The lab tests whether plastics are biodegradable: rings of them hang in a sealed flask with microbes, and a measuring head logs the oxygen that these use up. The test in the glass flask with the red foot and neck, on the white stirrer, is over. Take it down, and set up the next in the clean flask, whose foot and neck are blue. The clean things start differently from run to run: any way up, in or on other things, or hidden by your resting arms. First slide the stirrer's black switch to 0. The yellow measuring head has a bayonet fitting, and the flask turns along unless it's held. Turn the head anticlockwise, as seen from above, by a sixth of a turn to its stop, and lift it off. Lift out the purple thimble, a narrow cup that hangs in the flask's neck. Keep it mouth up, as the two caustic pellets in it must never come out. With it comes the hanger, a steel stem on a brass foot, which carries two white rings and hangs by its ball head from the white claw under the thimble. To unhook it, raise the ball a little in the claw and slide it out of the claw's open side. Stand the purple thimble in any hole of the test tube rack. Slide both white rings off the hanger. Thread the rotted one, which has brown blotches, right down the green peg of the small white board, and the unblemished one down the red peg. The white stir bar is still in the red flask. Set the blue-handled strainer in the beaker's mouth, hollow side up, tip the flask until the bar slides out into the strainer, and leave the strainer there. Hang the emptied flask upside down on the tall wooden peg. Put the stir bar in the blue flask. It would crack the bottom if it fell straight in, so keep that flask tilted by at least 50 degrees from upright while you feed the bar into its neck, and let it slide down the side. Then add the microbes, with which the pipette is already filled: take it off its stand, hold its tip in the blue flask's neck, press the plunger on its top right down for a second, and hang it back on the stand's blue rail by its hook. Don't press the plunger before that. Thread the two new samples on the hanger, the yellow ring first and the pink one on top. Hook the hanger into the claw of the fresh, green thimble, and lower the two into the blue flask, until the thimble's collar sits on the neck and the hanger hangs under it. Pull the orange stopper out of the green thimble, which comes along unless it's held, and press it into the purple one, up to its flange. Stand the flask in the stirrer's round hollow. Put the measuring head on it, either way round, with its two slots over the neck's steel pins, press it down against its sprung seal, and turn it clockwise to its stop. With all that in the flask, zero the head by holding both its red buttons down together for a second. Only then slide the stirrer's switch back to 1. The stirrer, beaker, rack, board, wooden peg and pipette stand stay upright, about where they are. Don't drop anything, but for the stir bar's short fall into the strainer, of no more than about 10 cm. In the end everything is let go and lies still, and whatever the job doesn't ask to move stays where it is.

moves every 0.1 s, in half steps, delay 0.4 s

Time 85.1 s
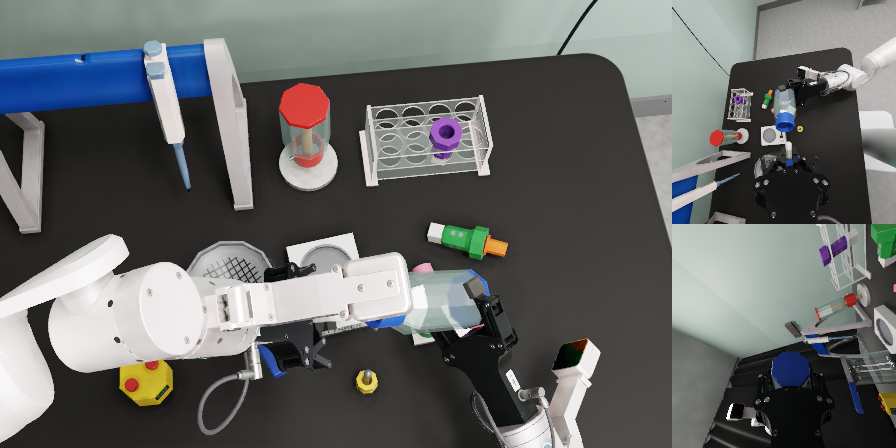C566 R530700318454466582445584503058e602698199 L501681307548584525514521403011e397632255

L504492504
L502492504
L502492504
L502492504
